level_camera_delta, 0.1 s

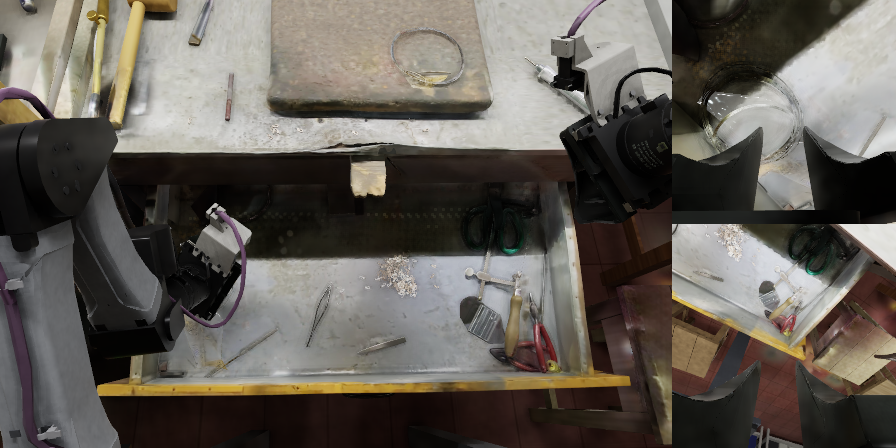R 289 432 198, -13 97 21, 85 1 52, 34. L -187 721 183, 26 80 55, 82 12 -56, 39. Camera 531, 2 93 37, 100 -2 0

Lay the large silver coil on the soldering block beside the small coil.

R500500500500500500501 L499526490496503500501
